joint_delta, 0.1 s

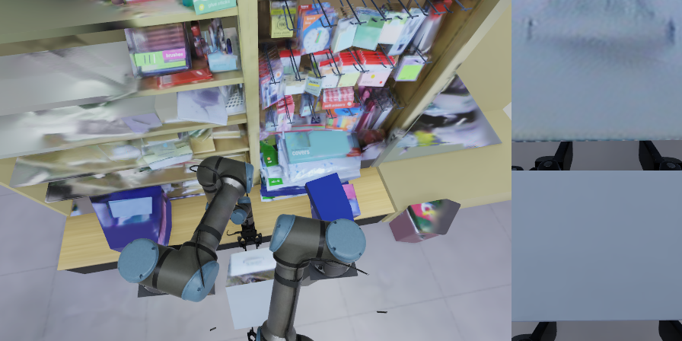R joints 75 -221 -34 -68 75 169, -216 -21 118, 83 4 -56, 4 -100 0, 87. L joints -111 -199 -77 -42 71 164, 153 -7 238, -78 -5 -62, -6 100 0, 60. Camera -154 -39 1804, 47 -2 -88, -9 -100 -2

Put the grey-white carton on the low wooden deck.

R499506492495498501501 L503505489502499501499
